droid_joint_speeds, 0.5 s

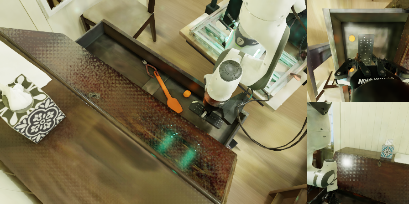R joints 20 20 -1 -161 2 182 98, 334 112 -47, 0 0 -100, 98 19 0, 52. Camera 767 258 885, -29 -33 -90, -76 65 0

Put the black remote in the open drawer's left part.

[0.01, 0.28, 0.00, 0.13, 0.00, 0.15, 0.00, 0.86]
